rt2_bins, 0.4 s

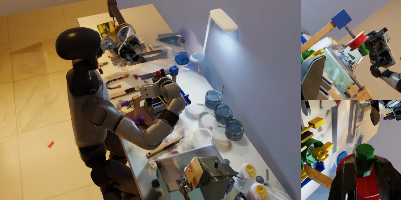R 257 2 220, 4 87 -49, -10 49 87, 17. L 244 176 200, 42 -86 28, -63 -6 78, 71. Camera -43 -771 1028, 22 63 -75, 94 -33 0

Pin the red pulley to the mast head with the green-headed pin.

0 136 130 128 128 128 128 255 128 128 128 128 128 128 29
